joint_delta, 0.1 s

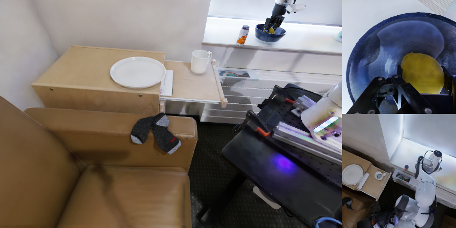R joints -58 58 9 -66 -9 122 -35, 468 -591 42, -2 3 -100, 25 97 2, 62. Camera 107 628 417, 48 -50 -72, -68 -73 5

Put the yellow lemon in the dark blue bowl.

R503517499526493512488460
